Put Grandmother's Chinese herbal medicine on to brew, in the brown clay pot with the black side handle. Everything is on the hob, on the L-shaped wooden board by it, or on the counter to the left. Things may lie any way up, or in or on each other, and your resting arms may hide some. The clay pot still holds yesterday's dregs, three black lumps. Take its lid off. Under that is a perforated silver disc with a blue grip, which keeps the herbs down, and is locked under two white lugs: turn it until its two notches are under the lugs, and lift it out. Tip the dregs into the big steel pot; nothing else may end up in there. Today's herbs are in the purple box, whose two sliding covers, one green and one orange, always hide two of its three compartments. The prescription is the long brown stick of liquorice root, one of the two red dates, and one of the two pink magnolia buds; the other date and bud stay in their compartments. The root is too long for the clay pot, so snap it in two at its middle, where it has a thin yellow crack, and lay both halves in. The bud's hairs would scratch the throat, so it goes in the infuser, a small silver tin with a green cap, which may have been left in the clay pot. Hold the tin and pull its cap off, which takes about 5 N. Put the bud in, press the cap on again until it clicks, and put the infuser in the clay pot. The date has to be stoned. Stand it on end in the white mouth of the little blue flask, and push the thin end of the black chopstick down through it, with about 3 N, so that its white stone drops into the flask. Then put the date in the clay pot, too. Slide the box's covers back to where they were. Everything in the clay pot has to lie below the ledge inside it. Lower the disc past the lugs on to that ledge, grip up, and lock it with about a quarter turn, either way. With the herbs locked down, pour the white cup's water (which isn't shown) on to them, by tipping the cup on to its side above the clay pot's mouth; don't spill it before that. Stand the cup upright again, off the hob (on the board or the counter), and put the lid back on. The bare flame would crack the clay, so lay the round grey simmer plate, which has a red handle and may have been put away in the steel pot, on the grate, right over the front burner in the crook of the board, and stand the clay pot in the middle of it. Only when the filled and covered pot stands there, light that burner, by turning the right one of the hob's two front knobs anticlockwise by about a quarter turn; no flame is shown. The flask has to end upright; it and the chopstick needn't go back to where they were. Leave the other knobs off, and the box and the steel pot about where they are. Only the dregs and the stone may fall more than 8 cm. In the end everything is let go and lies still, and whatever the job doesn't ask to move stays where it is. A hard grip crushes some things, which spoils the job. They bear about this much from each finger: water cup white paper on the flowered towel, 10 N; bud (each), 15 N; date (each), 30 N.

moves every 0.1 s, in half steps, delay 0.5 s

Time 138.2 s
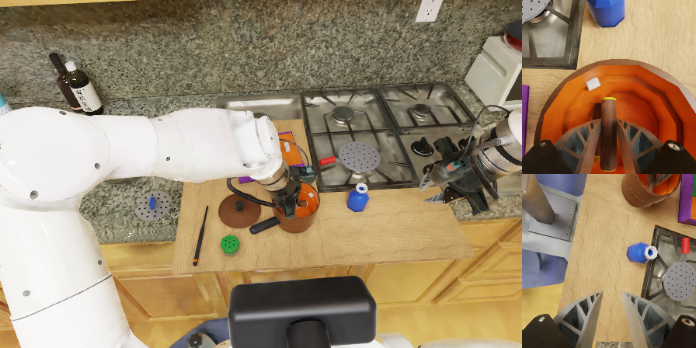C550 R577628347475594522474471592022e600547253 L516663367536592518513514402014e436559308

L496510500
L496506500
L496504500500500500514
L496502502500500500508
L496502500
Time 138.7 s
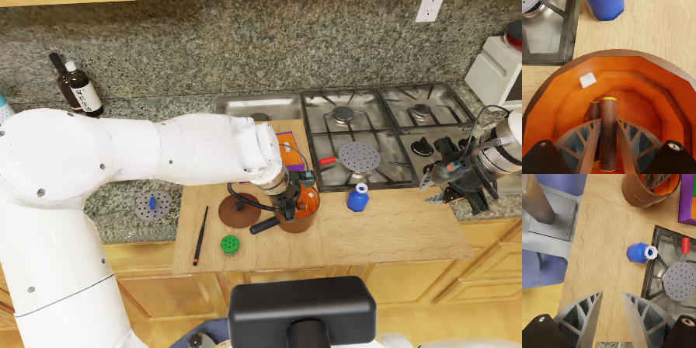C550 R577628347475594522474471592022e600547253 L516667367536592518513514402014e437561309

hold
hold
hold
hold
hold
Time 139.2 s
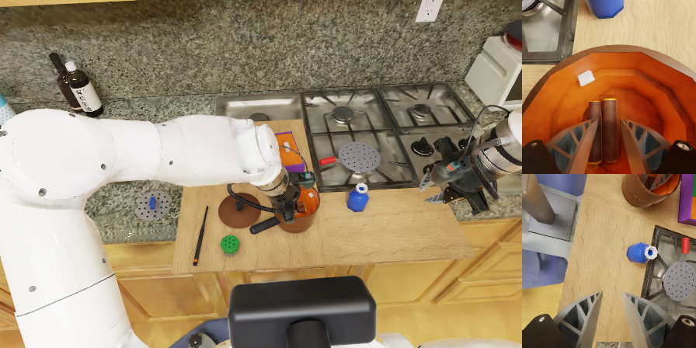C550 R577628347475594522474471592022e600547253 L516667367536591518513514402022e437561309

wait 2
L500470502
L500438502
L501420514504500500500
L501424520506498500500
L496440540510496503500
L491452558514496503500
L494472542510498503500
L491486544510496503478
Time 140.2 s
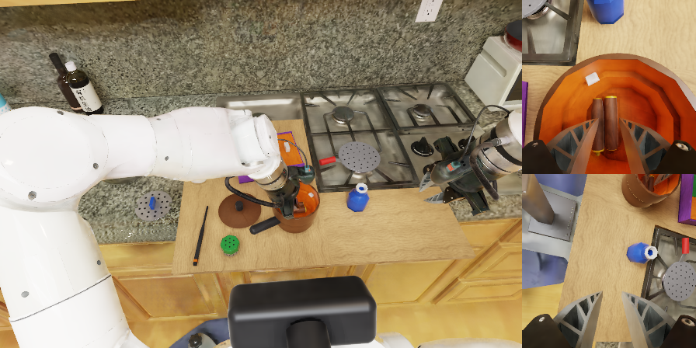C550 R577628347475594522474471592022e600547253 L515661367535592517513514402022e436558307

L486490559514494505478
L482490569516492507492
L482496567516492507500
L484500569516494507500
L484504567514494505500
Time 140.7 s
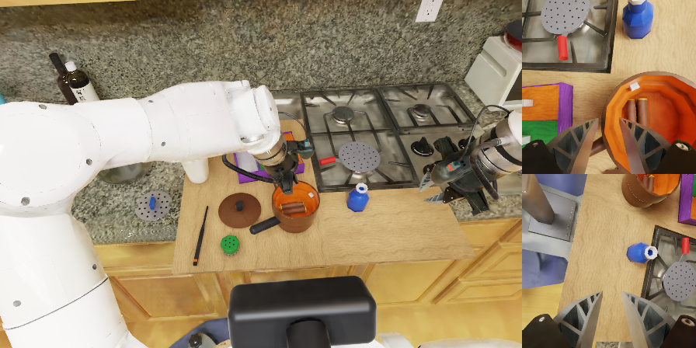C550 R577628347475594522474471592022e600547253 L513649378532591527516523404009e438555305

L484506569514494505500
L482512569514492507500
L486514563514494507500
L492510538508496504500
L492508530506498502500
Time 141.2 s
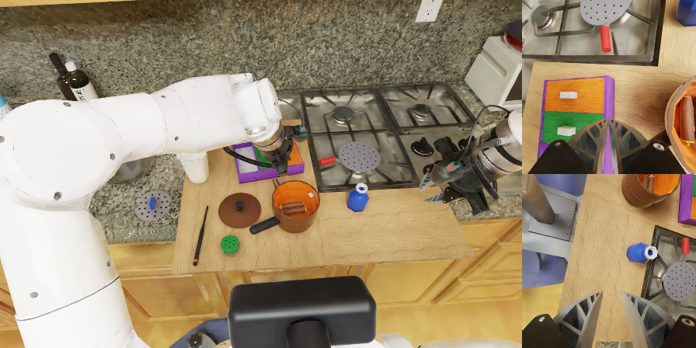C550 R577628347475594522474471592022e600547253 L509647394526588540520536409000e442556307

L494506534508498502500
L492510532506496504500
L496508526504498502500
L497504522506498502500
L495504518
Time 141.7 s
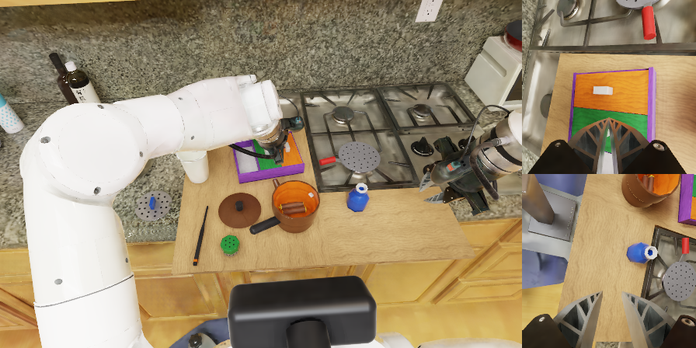C550 R577628347475594522474471592022e600547253 L505649409520584551523546414000e447561312

L499506512
L497504514502500502500
L499504514504498502500
L499504514
L500504506
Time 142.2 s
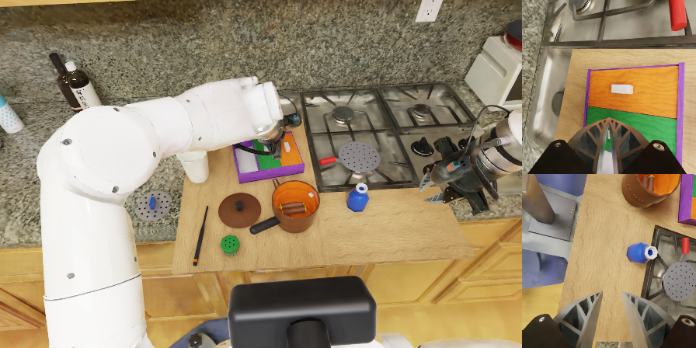C550 R577628347475594522474471592022e600547253 L504651415517582555524551417000e449563314

hold
hold
hold
L504526500
L504554502
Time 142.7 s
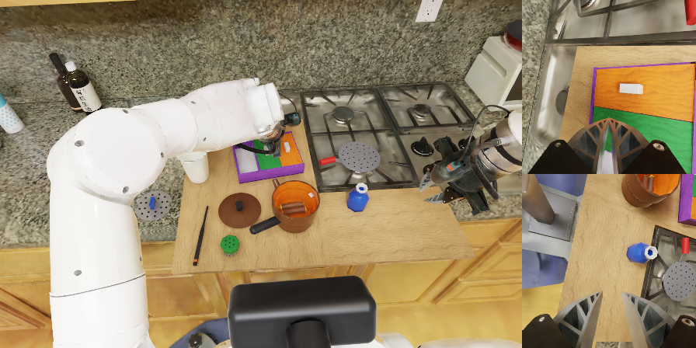C550 R577628347475594522474471592022e600547253 L503652418515581557525553419000e450565315

L496558498
L486544495
L466522492
L453510489
L462500494
L468496496
